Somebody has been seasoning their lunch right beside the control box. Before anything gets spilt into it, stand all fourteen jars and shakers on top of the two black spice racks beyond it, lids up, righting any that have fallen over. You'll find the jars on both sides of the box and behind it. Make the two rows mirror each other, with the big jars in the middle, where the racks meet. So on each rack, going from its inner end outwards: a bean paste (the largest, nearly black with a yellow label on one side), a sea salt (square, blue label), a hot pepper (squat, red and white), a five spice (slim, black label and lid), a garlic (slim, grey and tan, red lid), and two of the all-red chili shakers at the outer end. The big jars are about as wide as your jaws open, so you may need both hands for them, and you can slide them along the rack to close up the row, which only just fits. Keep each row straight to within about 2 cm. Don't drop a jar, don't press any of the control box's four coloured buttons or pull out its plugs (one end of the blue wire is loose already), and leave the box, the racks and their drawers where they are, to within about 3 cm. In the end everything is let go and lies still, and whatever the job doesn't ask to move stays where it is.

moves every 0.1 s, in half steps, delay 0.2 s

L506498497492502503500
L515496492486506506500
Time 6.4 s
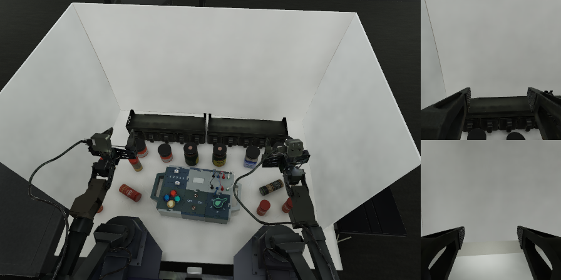C557 R558678364492517598400503491067 L422674371510509599599502490067

L528480481471508507500
L537470472460508504500
L536462458450502501500
L534458448446496496500
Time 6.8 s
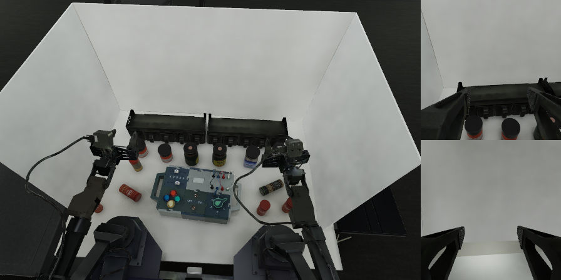C557 R558678364492518598400503491067 L425675369513524596599501486067

L530458439444486491500
L527458435443478488500
L523456431448472491500
L521456430451466494500
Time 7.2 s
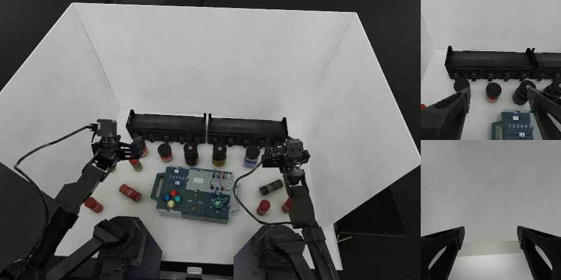C557 R558678364492518598400503491067 L432670359512556582599491491067

L519454429460460499500
L518456428465456506500
L514456435478458511500
L510460442488462514500
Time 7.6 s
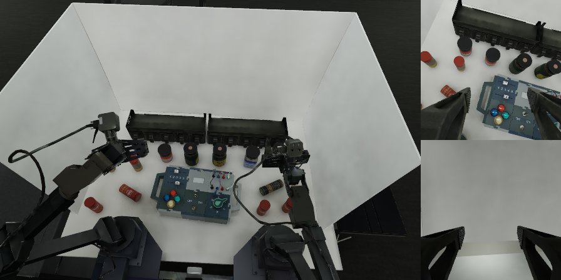C557 R558678364492518598400503491067 L437664346499578563598488516067

L505468457496470512500
L502474471500478509500
L498482487503486504500
L496488495502492501500
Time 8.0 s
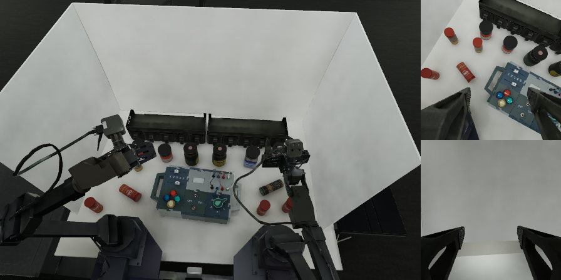C557 R558678364492518598400503491067 L440659336481582554593498536067

L496490500
L495490502
L496492503
L496494503
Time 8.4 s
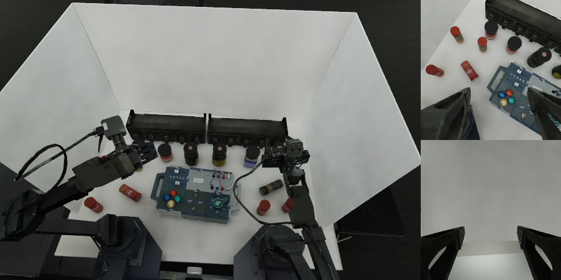C557 R558678364492518598400503491067 L440658335478581554592499539067

L496494503
L496496503
hold
hold
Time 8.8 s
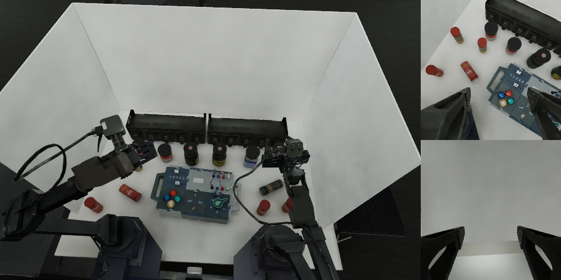C557 R558678364492518598400503491067 L440657335478581554592499540067

hold
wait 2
L514502503499514497500
L526502507496526495500
L554504513495550493500
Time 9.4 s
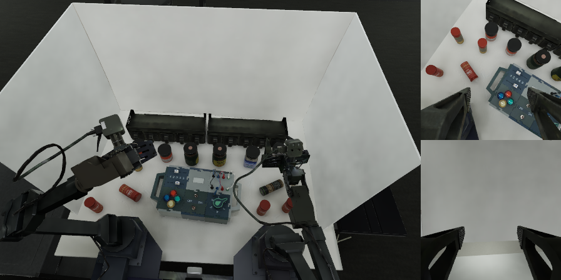C557 R558678364492518598400503491067 L440657335478581554592498540067

L574504519495568488500
L594502523500582487500
L605500524506588485500
L612498523514590482500
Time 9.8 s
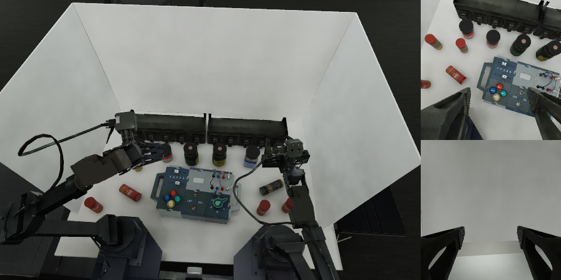C557 R558678364492518598400503491067 L450658338499583555600496508067

L617500523518588483500
L609500521521576482500
L597500517519564481500
L574502510516546483500
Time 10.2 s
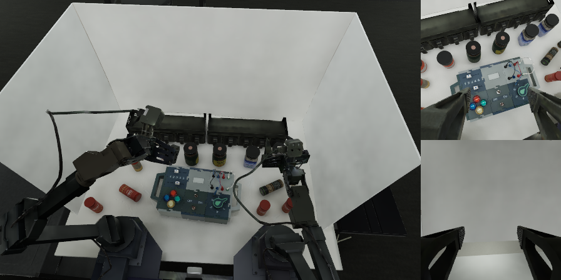C557 R558678364492518598400503491067 L469657343536577552588490454067

L555502507510530485500
L530502498505516491500
L514504496500508496500
L506502494
